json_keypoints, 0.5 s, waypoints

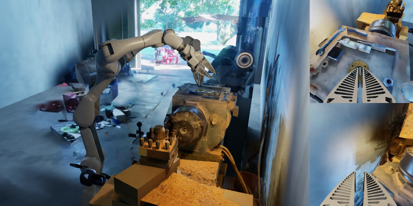R 647 -311 522, 74 19 -65, -67 7 -74, 23. L 618 117 340, 10 -62 -78, -99 -17 0, 10. Base. Camera 449 -1865 905, -8 94 -34, 100 8 0
{"right": {"points": [558.8, -334.0, 599.6, 661.6, -312.1, 537.7, 632.5, -309.2, 505.7]}, "left": {"points": [606.0, 191.3, 433.3, 603.9, 114.5, 339.9, 633.0, 119.6, 339.8]}, "base": [0.0, 0.0, 0.000]}

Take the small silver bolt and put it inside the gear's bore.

{"right": {"points": [558.7, -333.1, 599.7, 661.5, -311.3, 537.7, 631.9, -308.4, 505.2]}, "left": {"points": [605.3, 199.4, 492.4, 596.6, 131.4, 391.8, 637.2, 138.6, 391.9]}}
